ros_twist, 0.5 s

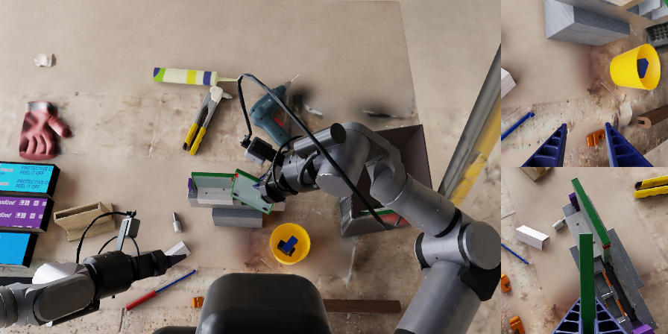R 410 -12 302, 17 59 -79, 91 -41 -11, 10. L 269 176 177, 41 -61 -68, -7 -76 64, 35. Camera 55 -18 1173, 41 2 -91, 2 -100 -1

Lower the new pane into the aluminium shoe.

right_twist: {linear: {x: 0.027, y: -0.006, z: -0.011}, angular: {x: -0.22, y: -0.17, z: 0.76}}
right_gripper: {position: 0.000}
left_twist: {linear: {x: -0.082, y: 0.132, z: -0.095}, angular: {x: 0.34, y: -0.84, z: -0.48}}
left_gripper: {position: 0.036}
